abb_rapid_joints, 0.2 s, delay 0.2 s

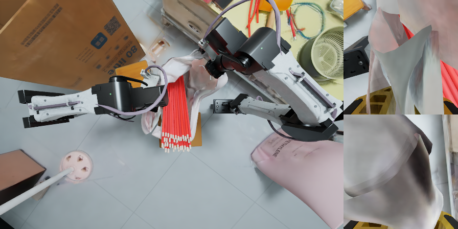R joints 47 72 74 -80 2 6, 160 -136 635, 16 13 -98, 66 -75 1, 13. L joints -84 68 71 -85 0 -70, 23 106 633, 3 -15 -99, -24 -96 14, 12. Camera -3 -1 1176, -6 5 -100, 0 -100 -5
T_ROB_R: MoveAbsJ [47.2,71.5,73.6,-80.3,2.2,6.0], vmax, fine, tool0;
T_ROB_R: g_MoveTo 12.9;
T_ROB_L: MoveAbsJ [-83.6,67.5,71.1,-85.2,-0.5,-69.6], vmax, fine, tool0;
T_ROB_L: g_MoveTo 11.7;

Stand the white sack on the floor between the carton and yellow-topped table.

T_ROB_R: MoveAbsJ [29.2,91.9,82.3,-70.4,-4.1,-11.2], vmax, fine, tool0;
T_ROB_R: g_MoveTo 0.0;
T_ROB_L: MoveAbsJ [-51.1,76.7,66.8,-77.0,4.6,-39.8], vmax, fine, tool0;
T_ROB_L: g_MoveTo 0.0;
